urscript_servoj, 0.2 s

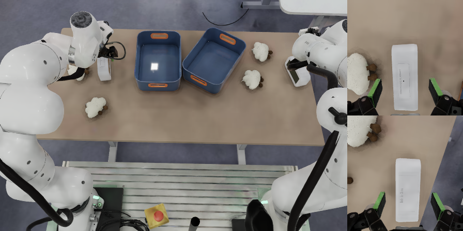R joints 6 6 -20 -130 15 147 -37, 575 -522 74, 25 6 -97, 25 -97 0, 82. L joints -2 4 -4 -131 9 148 -21, 582 357 70, 25 5 -97, 18 -98 -1, 82. Camera -193 26 1118, 44 1 -90, 3 -100 0
servoj([0.1045, 0.1090, -0.3474, -2.2620, 0.2701, 2.5611, -0.6534]) # right
rq_move(0) # right
servoj([-0.0386, 0.0745, -0.0726, -2.2812, 0.1510, 2.5889, -0.3603]) # left
rq_move(0) # left

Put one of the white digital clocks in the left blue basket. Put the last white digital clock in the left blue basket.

servoj([0.1016, 0.1387, -0.3387, -2.2714, 0.3018, 2.5974, -0.6774]) # right
rq_move(124) # right
servoj([-0.0391, 0.1022, -0.0684, -2.2922, 0.1649, 2.6286, -0.3714]) # left
rq_move(125) # left
